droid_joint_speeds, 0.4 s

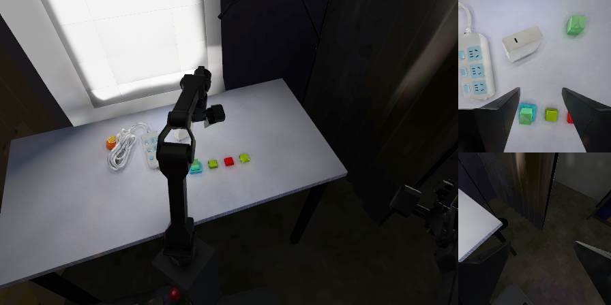R joints 0 70 75 -45 1 0, 352 -253 274, 76 -2 -65, -1 -100 1, 86. L joints 28 112 100 -65 -9 -21, 365 468 127, 13 24 -96, 77 -64 -6, 56. Camera -167 -27 864, 52 35 -78, 55 -83 0

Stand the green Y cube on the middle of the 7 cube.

[0.00, 0.00, 0.00, 0.00, 0.00, 0.00, 0.00, 0.00, 0.02, 0.04, -0.01, -0.01, -0.01, 0.35]
